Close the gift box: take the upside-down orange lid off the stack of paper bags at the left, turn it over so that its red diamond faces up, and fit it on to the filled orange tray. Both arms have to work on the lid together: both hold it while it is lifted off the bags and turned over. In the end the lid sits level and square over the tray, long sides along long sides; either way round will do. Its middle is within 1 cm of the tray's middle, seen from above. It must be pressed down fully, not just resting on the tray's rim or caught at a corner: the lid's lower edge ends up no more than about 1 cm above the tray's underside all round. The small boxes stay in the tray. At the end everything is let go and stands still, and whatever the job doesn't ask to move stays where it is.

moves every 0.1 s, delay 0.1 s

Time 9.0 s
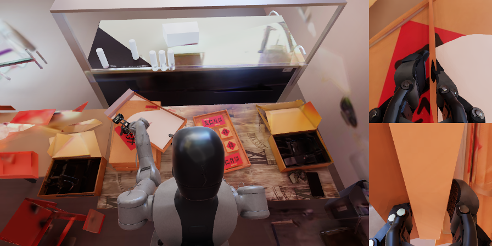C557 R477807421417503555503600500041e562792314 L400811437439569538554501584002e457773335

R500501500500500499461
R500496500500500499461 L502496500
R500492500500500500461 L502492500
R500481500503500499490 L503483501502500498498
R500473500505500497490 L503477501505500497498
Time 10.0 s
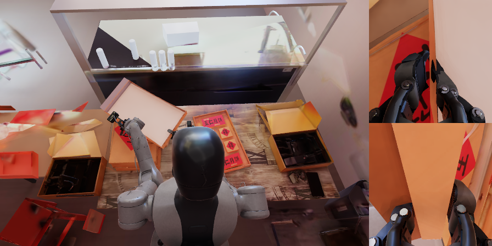C557 R477789421417500556514597521040e564792314 L400795438446565554553477582002e459776332

R496476496517500491490 L502491503516501491498e499510486
R495477496517500491490 L502492504516501491498e497510487
R494477495518500491490 L501492506516501491498
R493478495517501491490 L501492506516502491498
R492478494517501491490 L501491507517502491498
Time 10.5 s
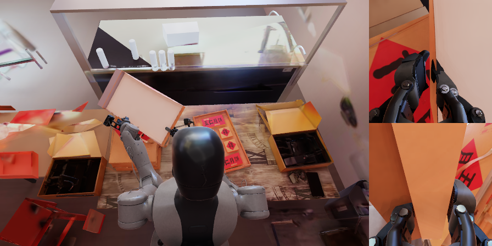C557 R475777420418495557529582549040e568792316 L400789441457552573548445568002e461779327

R491478493517501491490 L501491508516502490498e498505492
R492478493517501491490 L502491508516502490498e495505493
R491478493517501491490 L502489509516503491498
R490478492517501490490 L502489509516503490498
R489478492517501490490 L502489510516503490498
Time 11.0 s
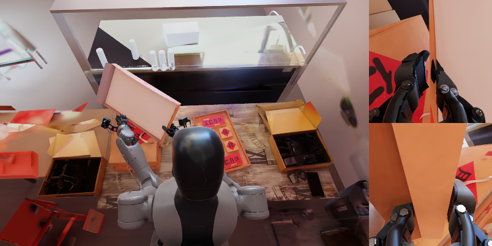C557 R472766417419491558543558569039e570791319 L400782446467533588539420545002e461781325

R489478492517501490490 L503486510516503490498e496501500
R489478491517501490490 L503486510515503490498e493501500
R488478490516501490490e499497508 L503485510515504490498
R488479489516501489490e498497508 L504485510515504490498
R487479489516501489490 L503483510515503490498
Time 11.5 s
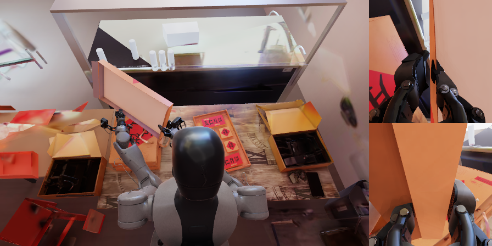C557 R468755414420488559554526580039e571790324 L400773450475511596525405517002e460780326

R487479489516501489490 L503482509515503489498
R487480488516501489490 L504481509516503489498e495497505
R487481488516501489490 L505481508516503489498e494498504
R487482488516501489490 L505482508515503489498
R488482488516501488490 L506481508515503489498
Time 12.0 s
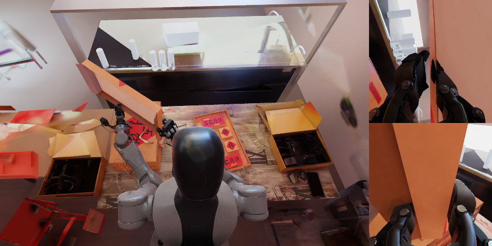C557 R462744409420486558560492580039e572787330 L400763454478486597506401487002e459778329

R488483488515501488490 L507480508515504489498
R488484488515501488490 L507480507515504489498
R488485489515500487490 L506479507515503489498
R489486489515500487490 L507479506515503488498e497493509
R490486489515500487490 L507479506515503488498e497493509
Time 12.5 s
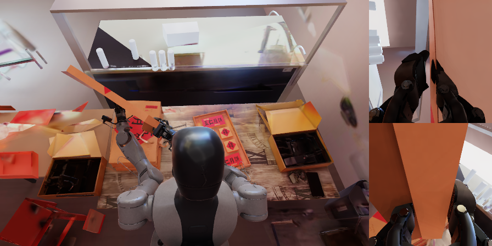C557 R457734404419487557556455569039e572781339 L400752456476462589483411458002e459773335

R490488489515500487490 L508478505514503489498
R490488489515500487490 L507477505515503489498
R490488489515500486490 L507477504515503488498
R491489490515500486490 L507477504515503488498
R492489489515500486490e498485514 L507476502515502488498
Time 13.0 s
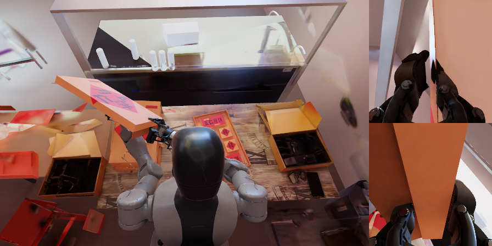C557 R453727399418489556544427552039e572773347 L401741457467446577464431437002e459768341

R492490490514500486490e497485513 L507476502514502488498
R492490490514500486490 L505476501514502488498e500487511
R492490490514500486490 L505474500515501488498e498486511
R492491491514500486490 L505474500515501489498
R493490492514500486490 L504474500514501489498
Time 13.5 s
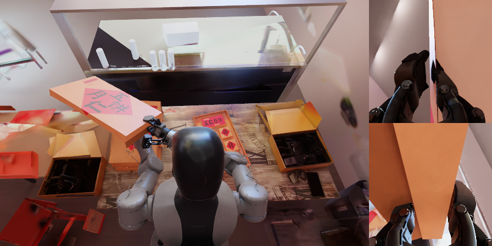C557 R451721395417494555527409532039e572765354 L401732457455437564452457424002e460761346

R493490492513500485490 L503474498514501488498
R493490491513500485490 L503474497514501488498
R494491492512499486490 L502475497513501489498
R495492494511499487490 L502477497512500490498
R496495495508500490490 L502483498509500492498
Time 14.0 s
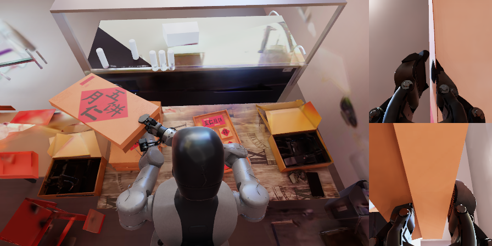C557 R448715392416501554505401509040e570754360 L401721455441436548445488417002e462753351

R496497496505500492490 L502486499506501495498
R497501498502499495490 L502492499503500498498
R498504499 L502495500
R499505500 L503497501
R499505500 L503497501
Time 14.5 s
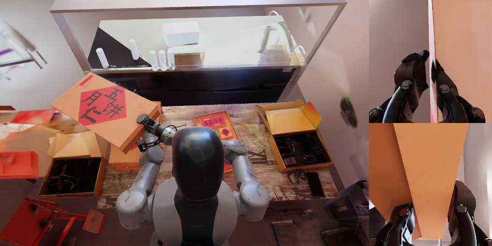C557 R448712391416503555497400502040e569749363 L401718454436437544445498416002e462748353

R498505499 L502497500
R498505499 L502496500
R498505499 L502496500
R498505499 L503497500
R498505499 L503497500
R498505499 L503497500500501501540
R499505499 L503498500500501501540
L504506499500500501531
R501500503 L504512498500500501511
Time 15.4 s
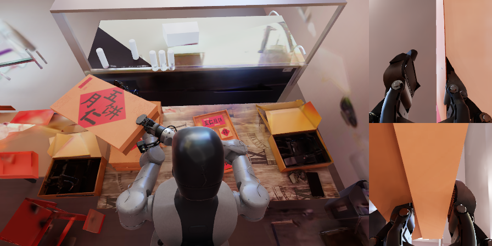C557 R447714390416505553496400503040e569749363 L402717454436436543445498417039e463749353

R501500503 L506526496
R502498503 L508537494
R516494504497503503490 L509531496496500505500
R530490507494504505490 L507517498494500511500
R546486511492505508490 L507511496492500519500
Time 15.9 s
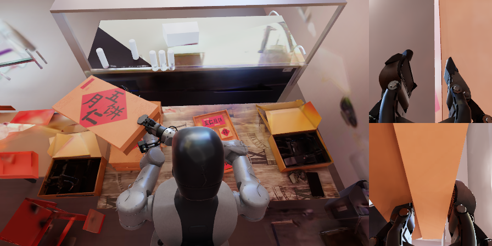C557 R450714390416506554497400506040e571750362 L406728452440434545445493417041e462753351

R555486514491506509490 L509513496490500523500
R559491516491506508490 L511516495489500524500
R558494516491506508490 L513515495489500525500
R557499516492506507490 L514516494490500525500
R556502516494505507490 L515517493490500524500
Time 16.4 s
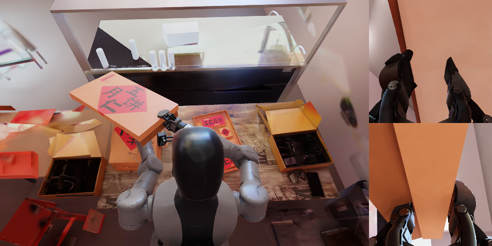C557 R475710395420505559511403523040e586758357 L412732450470424558455458421041e459764344

R555508516495504507490e539521473 L517518493490500525500
R554513515496504506490e539521468 L519519493490500525500
R553519514496504505490 L519520492491501525500
R552522514497504505490 L521520491491501525500
R551527513499505504490 L522521491491500525500
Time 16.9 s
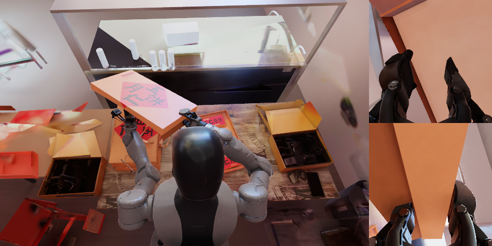C557 R501717402422501562524408531040e607767341 L424741447507430571483429432041e455774334

R550531512499505503490 L523521491492500525500
R547536509500505502490 L525522491492501525500
R547539509501506502490 L526523490492501525500
R545545505501506501490 L527525489492501525500
R544548503501506500490 L528526488492501525500
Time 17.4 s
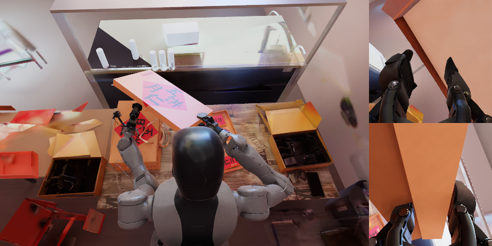C557 R521731406426494567532409527040e625768319 L436750443533448579514420441041e453780326

R543552501501507498490 L530527488493501526500
R543554500502508498490e518486456 L531527488494501526500
R542557495502508497490e512487459 L531528487494501525500
R541560493502509497490 L531529486494501525500
R540560490502510495490 L533530486495501525500
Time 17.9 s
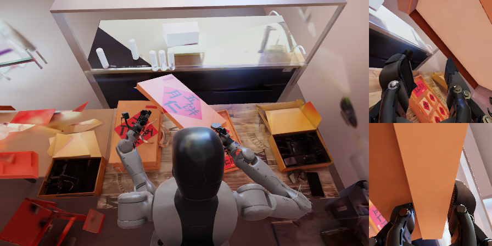C557 R542755405434490575534408518039e635761297 L451763437551478583550429450041e453785317

R539561488502511495490 L533530486495502525500
R538559485502511494490 L533530486496502524500e501507480
R537559484502511493490 L533530486496502523500
R537558483502512492490 L532532485496502524500
R537558482501513491490 L532531485497502523500
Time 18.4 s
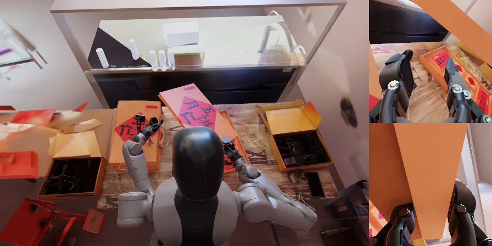C557 R561783399448491585526404506039e635759284 L467778431556509582576454454041e455788307

R536557480501513490490 L532531485498502522500
R536556479501513489490 L532532485498502522500
R533550481501512489490 L528528486499502520500
R530544483501511490490 L526525487499502518500
R524535487501509491490 L520521489499501514500
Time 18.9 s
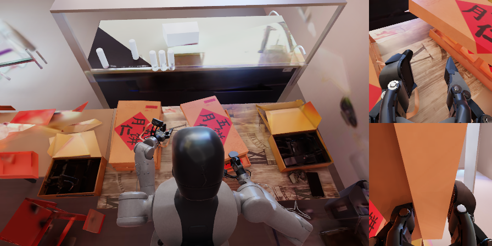C557 R578811389466497594507400499039e629764274 L481792425549533581587486453041e457790300

R521530489500507492490 L518518490500501511500e495502490
R516520492501505494490e485510488 L513514493500501509500e493501493
R512514494501504495490e486509489 L509513494499502507500
R508506498501503498490 L504507496499501504500
R505500501 L500504498
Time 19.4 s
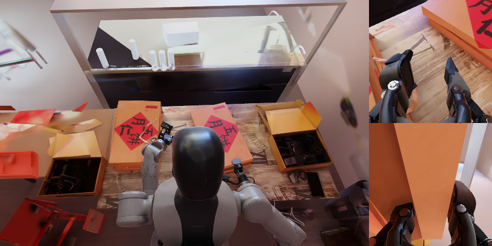C557 R585823384474500597495400499039e623769269 L488798422545540580587500451041e457790296

R503496502 L499503499
R502496503 L499503499
R501496502 L499503499
R501496502 L499503499
R501496502 L499503499
R502496502 L499503499
R502496502 L500502499
R501497502
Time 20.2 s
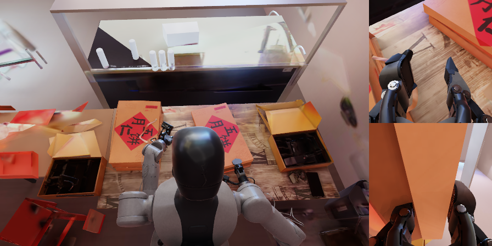C557 R586824384475500597495400499039e622769268 L488799422544541580587501451041e456791296

R501497502
R501497502
R501497502
R501497502
R501498501
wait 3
R502505499
R504510498501499500490
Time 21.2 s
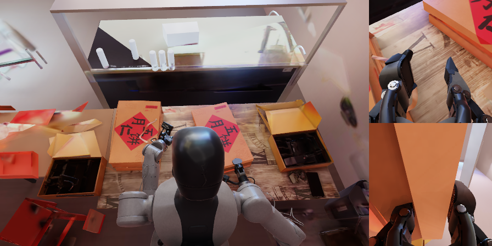C557 R586823384475499597495400498039e622769269 L488799421544542579587501451041e456791296

R502512497498499499490
R501511498496499499490
R502506499
R503505500499500499490e494503496
R504504500499501500490e492505494
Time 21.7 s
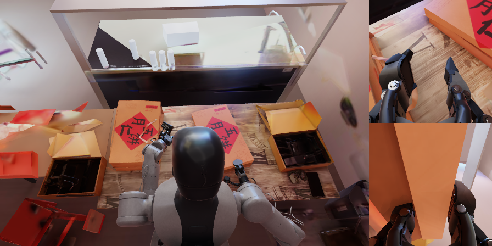C557 R587827384474501597494400500039e622770269 L488799421544542579587501451041e456791296

R505503500
R503505498498502503490
R501506497498501504490
R500506497497500503490
R499506497497499502490
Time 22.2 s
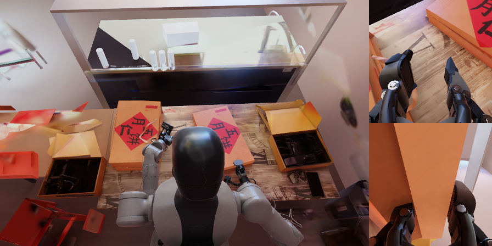C557 R589829384476503597499400502039e620771268 L488799421544542579587501451041e456791296

R499504496e496501495
R499504496e494502494
R500504496
R500503497
R499502498
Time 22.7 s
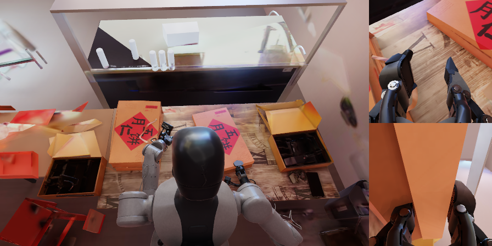C557 R589830383475504597500400504039e619771267 L488799421544542579587501451041e456791296

R499502499
R499502499
R500502499
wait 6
R499499499499500500514
R499498499499500500512
R500499498499500502510
R502500497499500503500
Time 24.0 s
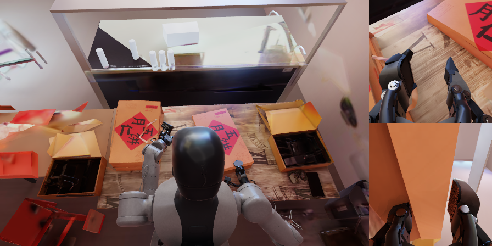C557 R588829382475504597501400505049e619771266 L488799421544542579587501451041e456791296

R502501492499500505500
R504502487498500506500e496497490
R504504484497500506500e495496487
R506504483497501507500
R504502483498501506500
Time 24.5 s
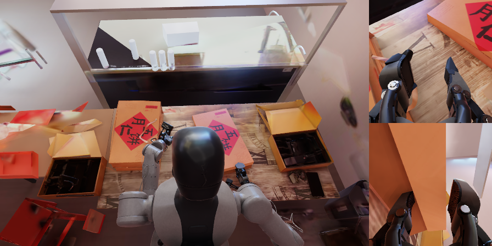C557 R590830377475504597513401507050e619769263 L488799421544542579587501451041e456791296

R504503484498500504500
R503502485
R504501486e491498487
R502501492e490500489
R503501497
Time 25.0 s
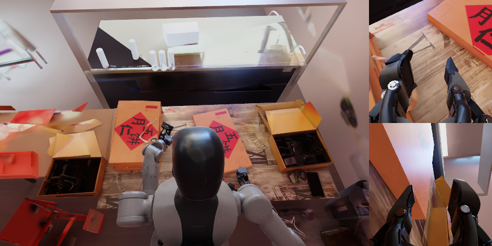C557 R591830371474504596516402509050e618767259 L488799421544542579587501451041e456791296

hold
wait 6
R498497506
R497493512
R495489522
R494488529e495511508
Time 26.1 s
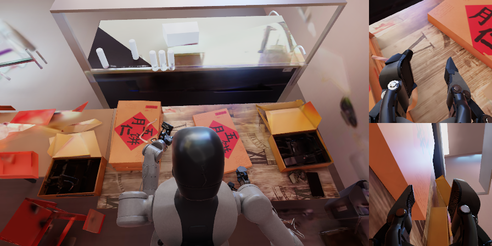C557 R591829373475505597516402510050e617768258 L488799421544542579587501451041e456791296

R495495521e493512507
R498503511
R499511503
R499510501
R500506500
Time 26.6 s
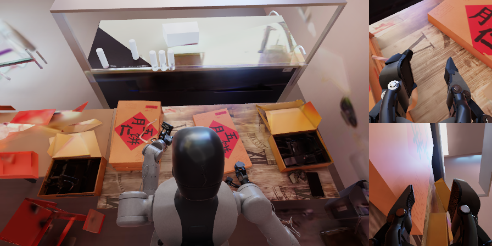C557 R589829380475505597516402509050e615772261 L488799421544542579587501451041e456791296

R500503500
R500503500
R500503499
R500503499
R500503499
R500503499
R500503499
R500497499500500500523
R500491498499500500523
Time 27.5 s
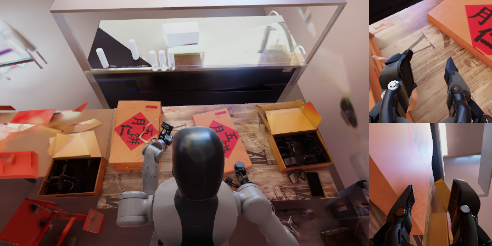C557 R589829380475503597516402507057e615771261 L488799421544542579587501451041e456791296

R501483494499500500515
R502476491
R502469491
R502469490
R502475491
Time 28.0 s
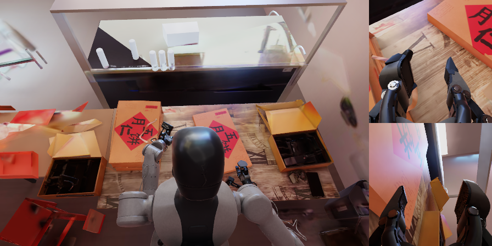C557 R590818376475504597516402509072e618764257 L488799421544542579587501451041e456791296

R501481493
R500489497
R500495500
R500498501
R500498501
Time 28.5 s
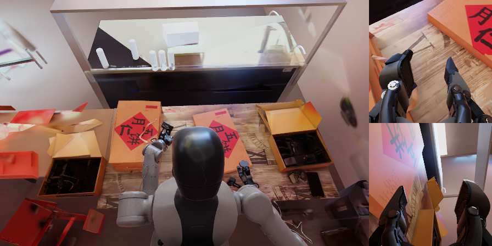C557 R591813375475505597516402509072e620760254 L488799421544542579587501451041e456791296

R500498501
R500498501
R500498501
R500498501
hold
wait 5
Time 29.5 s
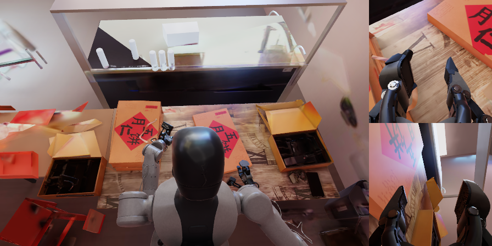C557 R591813375475504597516402509072e620759254 L488799421544542579587501451041e456791296

hold
hold
hold
hold
hold
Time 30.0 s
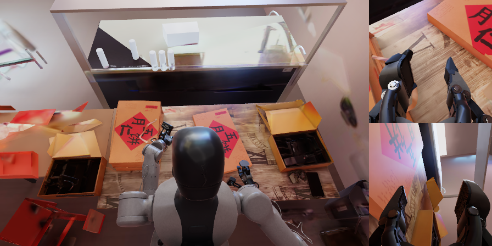C557 R591813375475504597516402509072e620759254 L488799421544542579587501451041e456791296

hold
hold
hold
hold
hold
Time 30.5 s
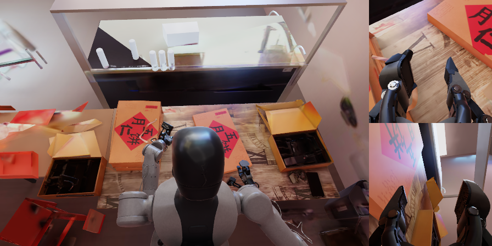C557 R591813375475504597516402509072e620759254 L488799421544542579587501451041e456791296

done
